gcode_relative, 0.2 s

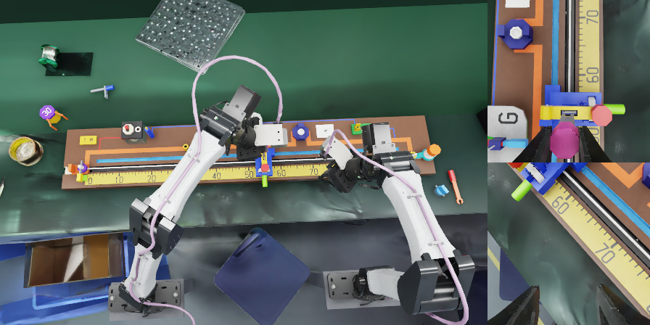R 300 -210 160, 16 50 -85, 73 -64 -25, 38. L 374 -41 190, 1 -51 -86, -100 1 -1, 17. Camera 81 24 1084, 27 -1 -96, -5 -100 0

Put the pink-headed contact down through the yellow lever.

T1 G91 G1 X0.0 Y0.0 Z0.0 A0.0 B0.0 C0.0 S38.2
T2 G91 G1 X0.0 Y-1.1 Z-3.0 A-0.6 B-0.4 C-0.1 S0.2
